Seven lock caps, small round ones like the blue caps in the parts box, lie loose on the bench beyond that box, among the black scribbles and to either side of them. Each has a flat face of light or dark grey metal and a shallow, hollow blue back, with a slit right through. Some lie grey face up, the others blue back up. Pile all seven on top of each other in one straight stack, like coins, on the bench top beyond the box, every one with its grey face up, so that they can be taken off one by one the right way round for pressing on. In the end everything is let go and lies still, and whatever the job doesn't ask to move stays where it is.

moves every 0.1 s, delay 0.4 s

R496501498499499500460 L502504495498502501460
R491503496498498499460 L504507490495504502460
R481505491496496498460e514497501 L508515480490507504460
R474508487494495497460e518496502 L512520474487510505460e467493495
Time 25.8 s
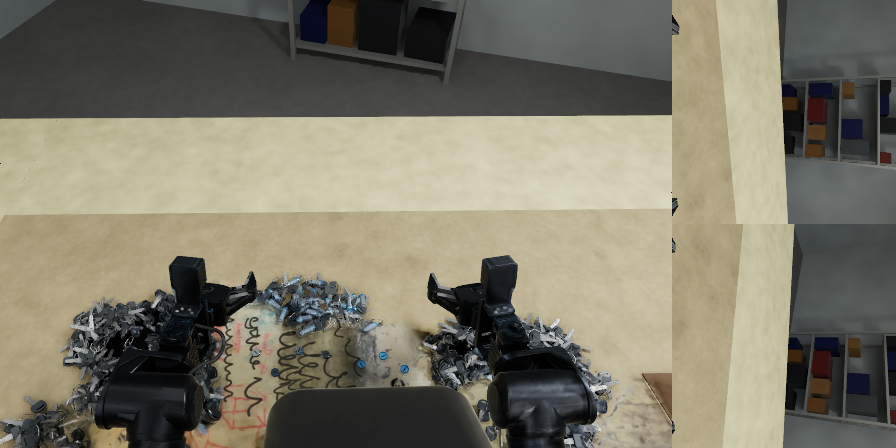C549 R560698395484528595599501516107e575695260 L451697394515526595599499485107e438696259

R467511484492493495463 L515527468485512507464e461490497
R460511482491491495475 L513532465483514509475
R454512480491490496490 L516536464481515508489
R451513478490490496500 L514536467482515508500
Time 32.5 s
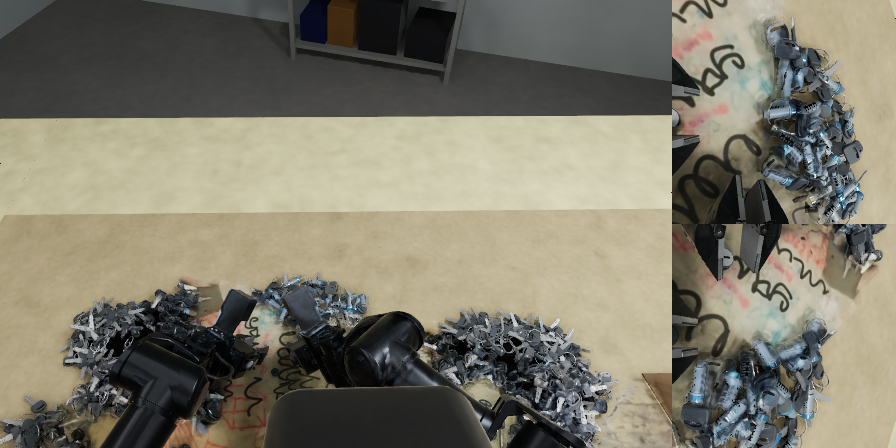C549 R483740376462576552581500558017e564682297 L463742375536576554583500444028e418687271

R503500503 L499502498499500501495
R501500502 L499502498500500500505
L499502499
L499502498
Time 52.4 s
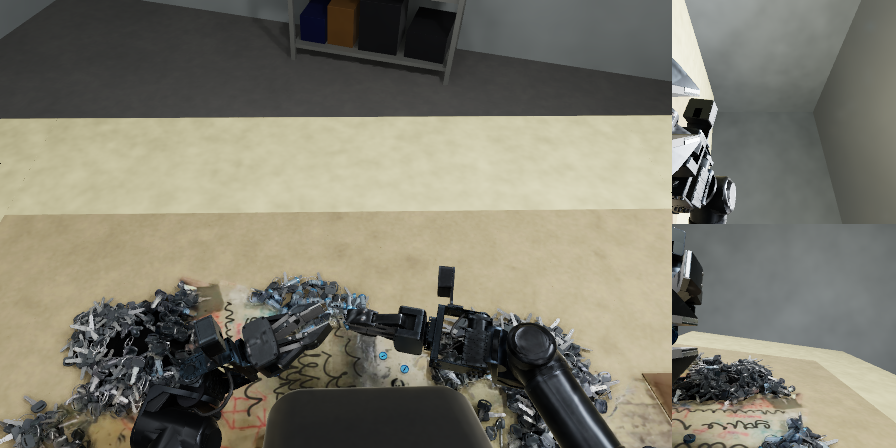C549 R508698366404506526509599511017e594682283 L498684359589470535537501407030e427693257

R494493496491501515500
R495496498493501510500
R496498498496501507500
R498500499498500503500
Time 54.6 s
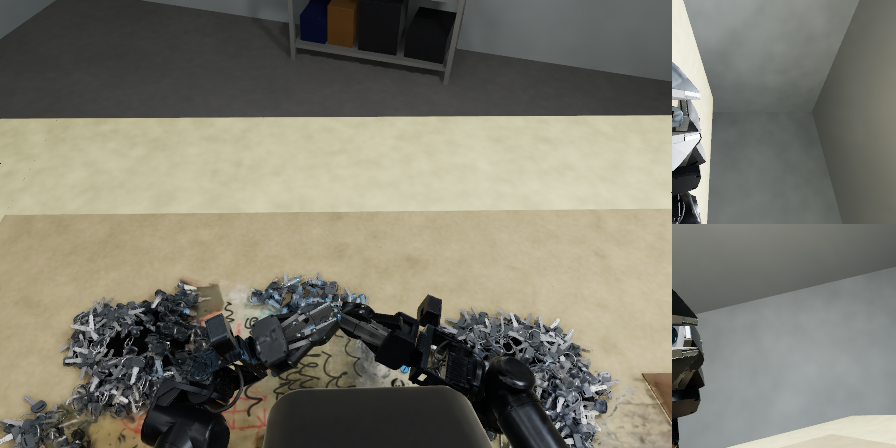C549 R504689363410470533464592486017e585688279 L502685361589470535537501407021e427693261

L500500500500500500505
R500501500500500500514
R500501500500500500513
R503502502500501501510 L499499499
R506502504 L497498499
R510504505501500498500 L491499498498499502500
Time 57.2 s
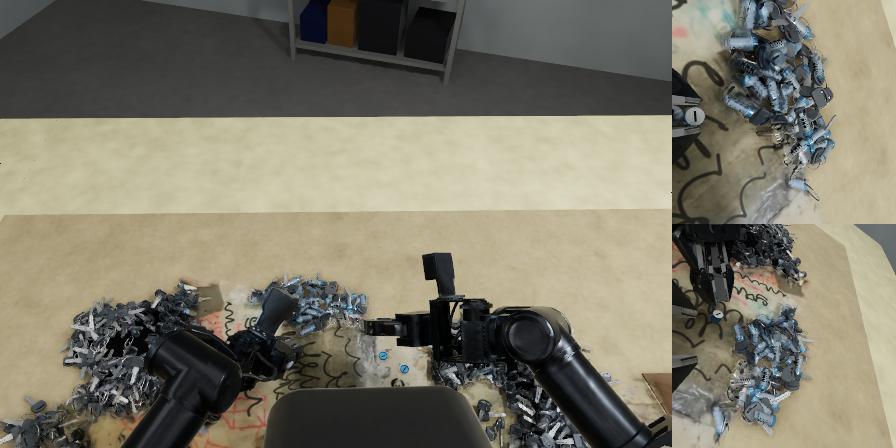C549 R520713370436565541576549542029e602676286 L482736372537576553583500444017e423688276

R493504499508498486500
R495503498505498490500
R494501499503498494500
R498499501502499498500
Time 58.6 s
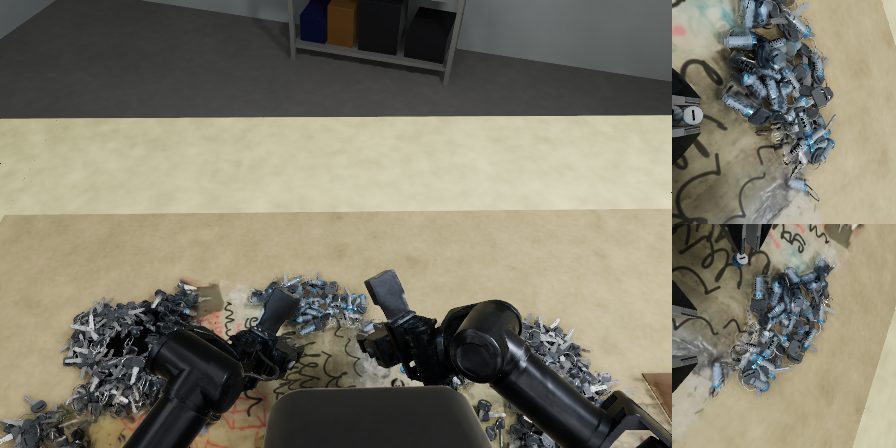C549 R519719369467576555586500551029e597676290 L483736372537576553583500444017e424688276

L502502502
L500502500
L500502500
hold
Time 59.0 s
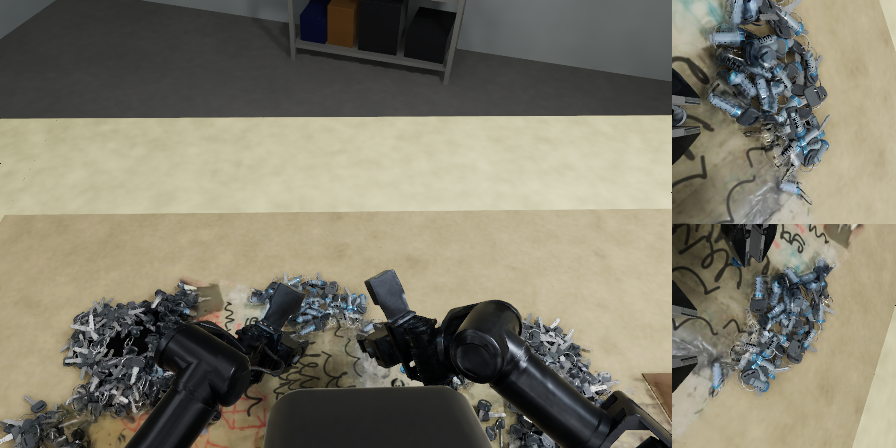C549 R519719369467576555586500551029e597676290 L485737375537576553583500444017e426687279

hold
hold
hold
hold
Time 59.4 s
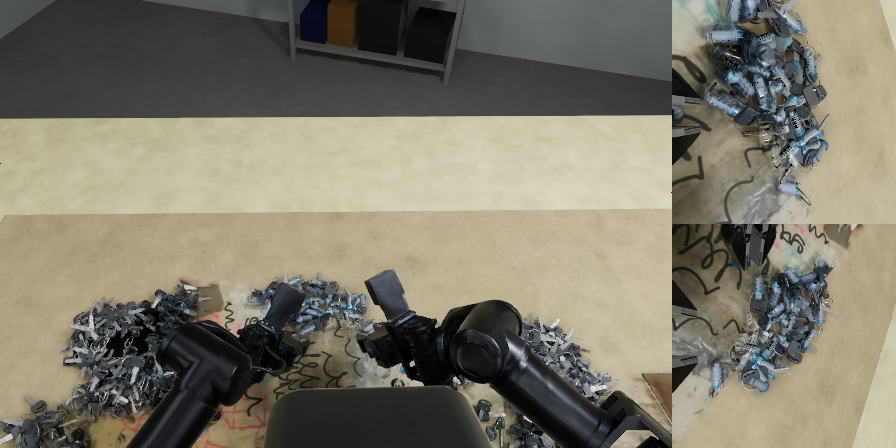C549 R518719369467576555586500551029e597676290 L485737376537576553583500444017e426687279

hold
R503505502 L500501500499500500514
R506510503500499500500 L500501500499500500514
R512520504500498499500 L500496500500500500511
R515527505500497499500 L501491500
R516532505499496498500 L496489495
R514533504499496498500 L490490491
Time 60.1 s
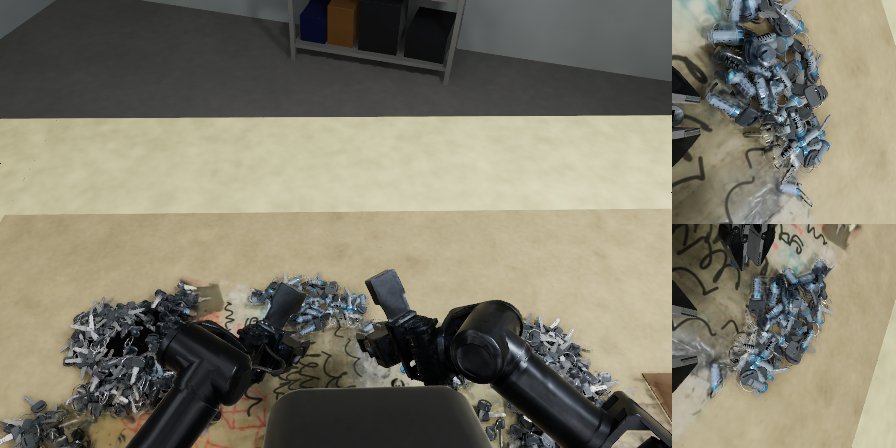C549 R519720370466576555586501552029e597676290 L485738376536577553583500444024e426687279

R510525503500497499500 L483495484
R506518502 L480498480
R503510501 L479503479
R501505499 L481505480
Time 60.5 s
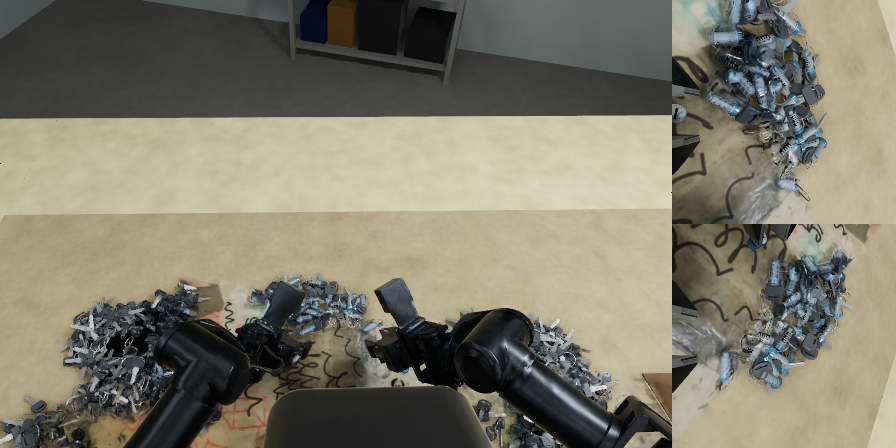C549 R523730372463576553583501556029e600675289 L484735374537577553582500443031e425687278

L487507485
L492507491
L497504496
hold
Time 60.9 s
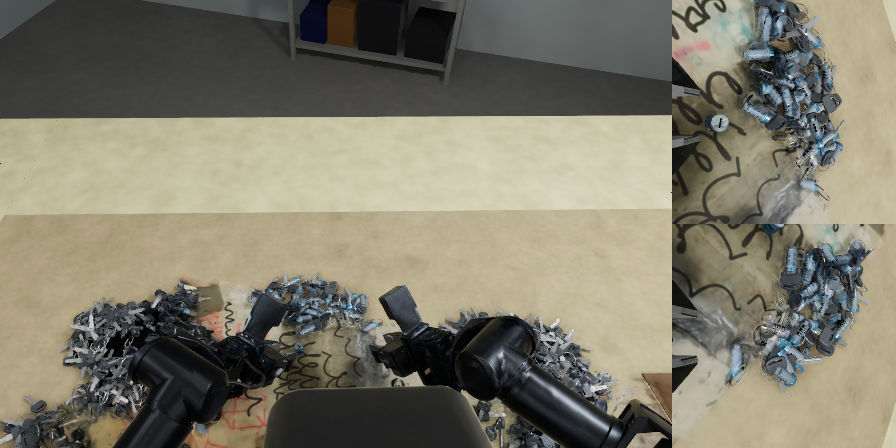C549 R525735373463576553582500558029e601675288 L477735367536576553582500443031e419687271

hold
hold
hold
hold
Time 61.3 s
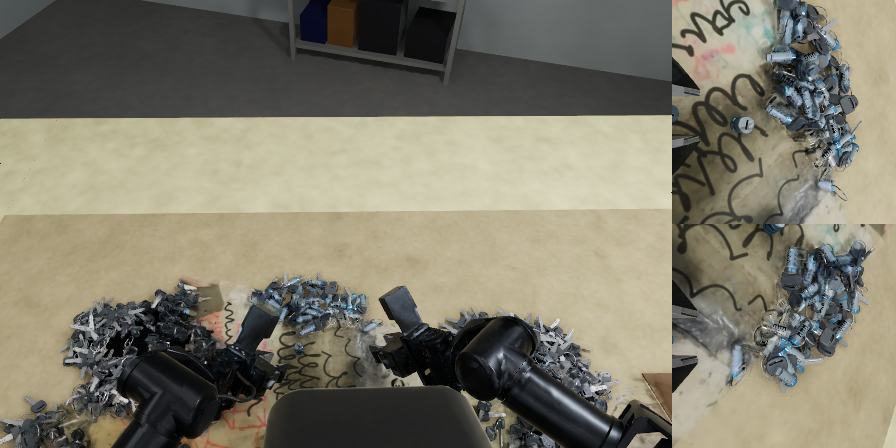C549 R525736373463576553582500558029e601675288 L474737364537577553582500443031e416687267

hold
L500504500
L500509500
L500513499
L500513498
L500510499
L501507498
L501504499
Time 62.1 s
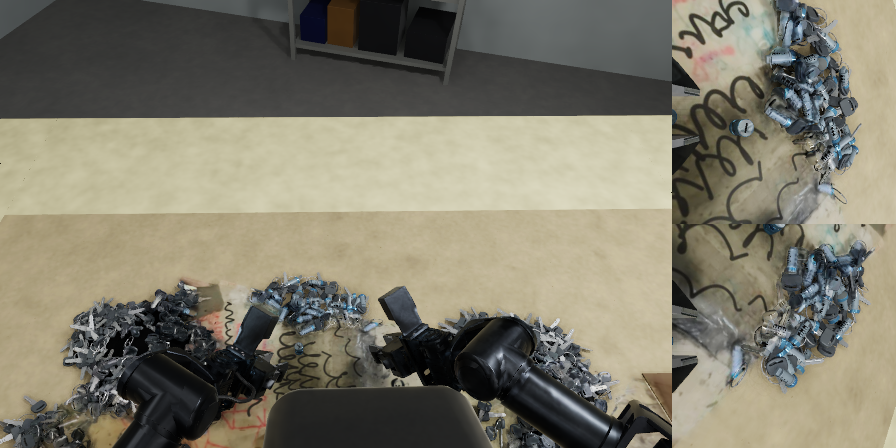C549 R525736373463576553582500558029e601675288 L474739364537576554583500444031e416687267

L501502499
L501501499500500501481
L501500499500500501481
L501500499499500500486
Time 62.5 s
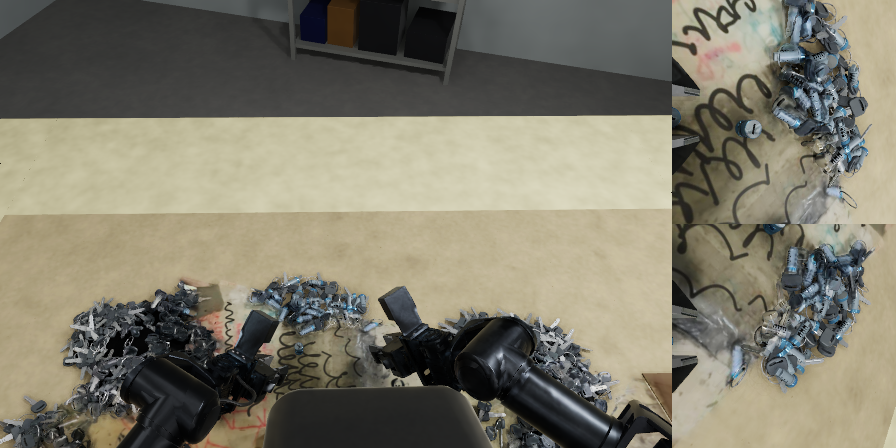C549 R525736373463576553582500558029e601675288 L473742364537576553583500444031e416687266

L501500499499500500495
L501500500500500500495
L501500500500500500495
L501501500500500500505
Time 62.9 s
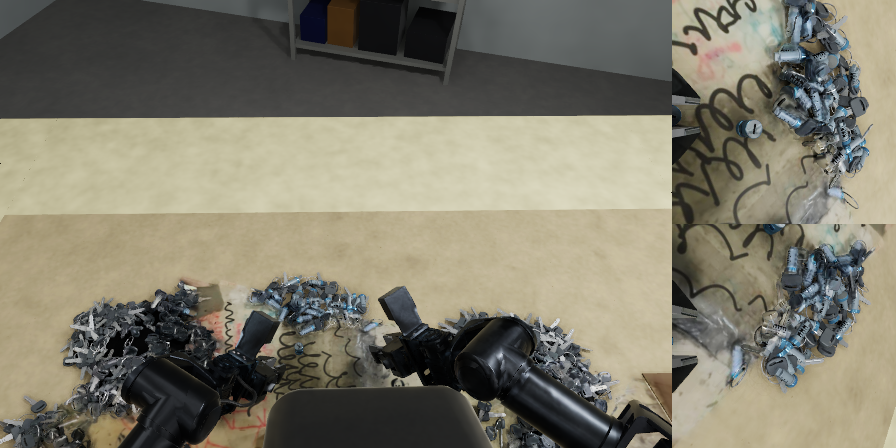C549 R525736373463576553582500558029e601675288 L473742364536577553583501444017e416688266

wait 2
L501498499
L501494499
L503488501
L504483504
L510482510
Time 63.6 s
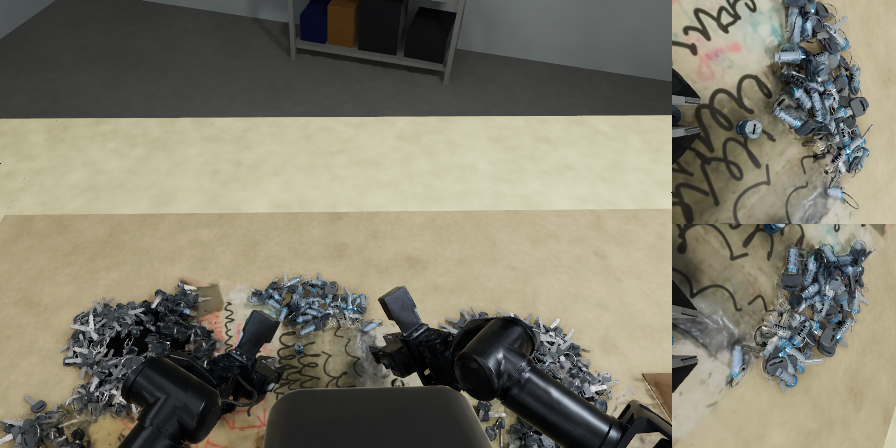C549 R525736373463576553582500558029e601675288 L473742364536577553583501444017e417688267

L515483515
L519489517
L519495517
L513501512
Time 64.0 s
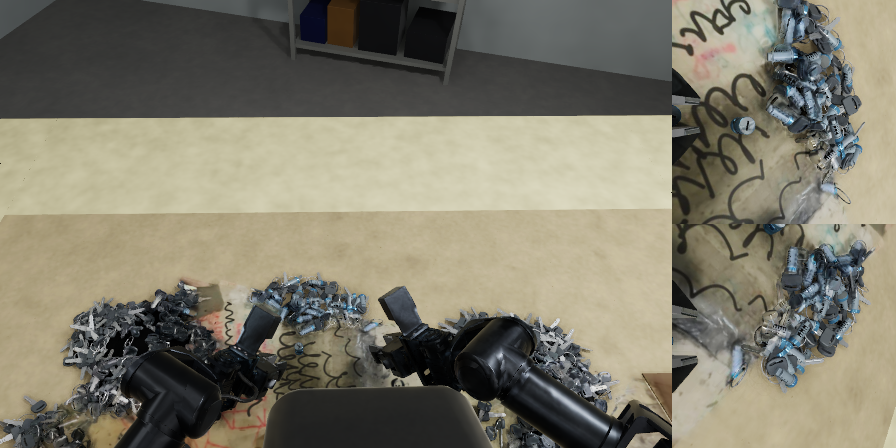C549 R525736373463576553582500558029e601675288 L474738365535577553583501444017e418688268

L509503507
L504502503
L502500501
hold
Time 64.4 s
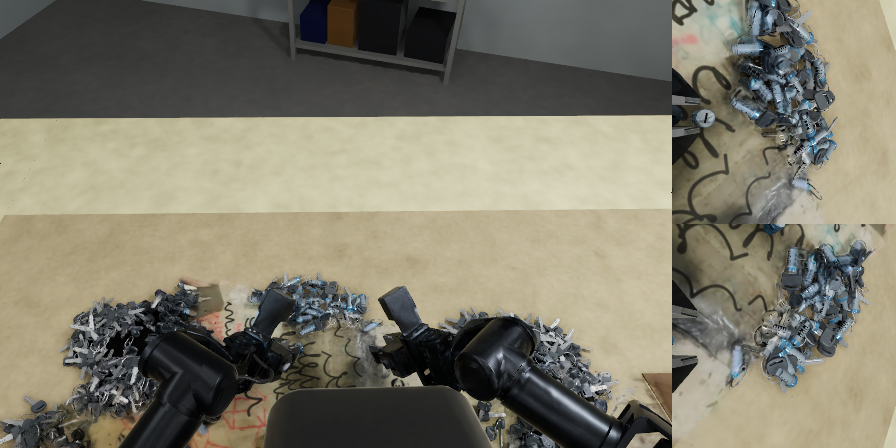C549 R525736373463576553582500558029e601675288 L481734371536577553583500444017e423688274

hold
R501506501 L503500505
R503511501 L506500509
R502514499 L508500511
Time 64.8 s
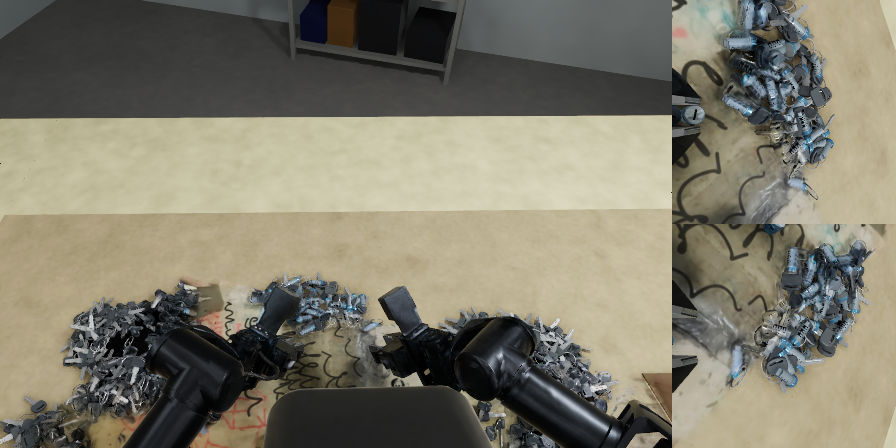C549 R525736373463576553582500558029e601675288 L482735372536577553583500444017e424688276

R501514499 L508501510
R500511499 L505502506
R500507499 L503503503
R499503499 L501503501
L501502500
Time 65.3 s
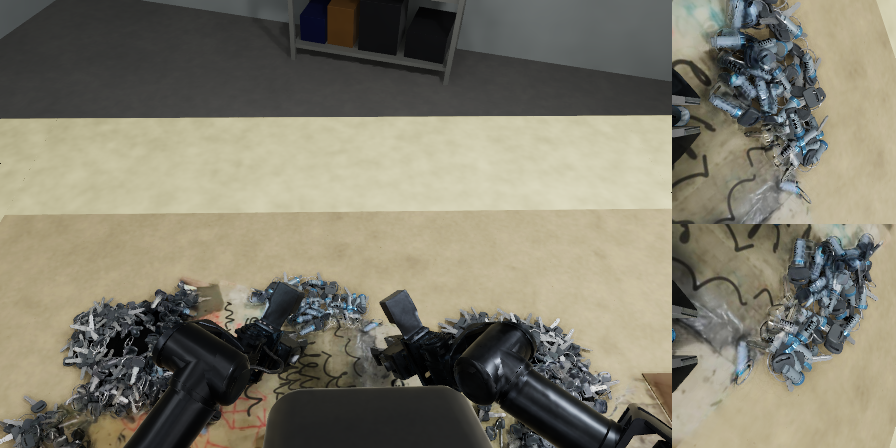C549 R526740373463576553582500557029e601675288 L484735375536577553583501444017e426687279

R499500499499499500481
R500499499499499500481
R500499499500499500487
R500500499500500500494
